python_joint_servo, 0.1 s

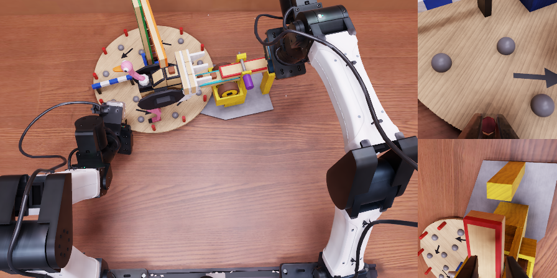R joints 12 121 119 -68 -6 89, 469 -138 193, 30 17 -94, -92 -20 -33, 18. L joints 0 102 29 33 9 7, 391 229 35, 77 -15 -63, -18 -98 1, 10. Camera 48 24 895, 32 -2 -95, -3 -100 1
right.servo_j([0.209, 2.106, 2.069, -1.195, -0.107, 1.562])
right.gripper.move(0.018)
left.servo_j([0.008, 1.782, 0.511, 0.583, 0.150, 0.116])
left.gripper.move(0.010)

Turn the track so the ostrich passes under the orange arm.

right.servo_j([0.204, 2.111, 2.079, -1.192, -0.112, 1.555])
right.gripper.move(0.017)
left.servo_j([0.014, 1.776, 0.516, 0.582, 0.163, 0.119])
left.gripper.move(0.005)
